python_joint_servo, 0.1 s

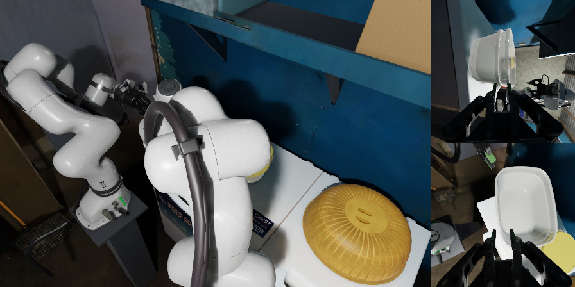R joints 31 0 29 -132 -8 158 -1, 317 224 268, 27 36 -89, 92 -37 13, 38. L joints -71 -45 122 -124 -25 104 50, 399 491 177, 29 -92 -26, 0 -27 96, 30. Camera -192 -465 1014, 53 48 -70, 68 -74 0
right.servo_j([0.538, 0.004, 0.502, -2.302, -0.136, 2.763, -0.025])
right.gripper.move(0.038)
left.servo_j([-1.244, -0.787, 2.127, -2.162, -0.440, 1.818, 0.872])
left.gripper.move(0.030)

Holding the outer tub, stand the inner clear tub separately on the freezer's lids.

right.servo_j([0.581, 0.255, 0.485, -2.086, -0.336, 2.764, 0.079])
right.gripper.move(0.036)
left.servo_j([-1.346, -0.993, 2.221, -2.009, -0.408, 1.708, 0.814])
left.gripper.move(0.028)
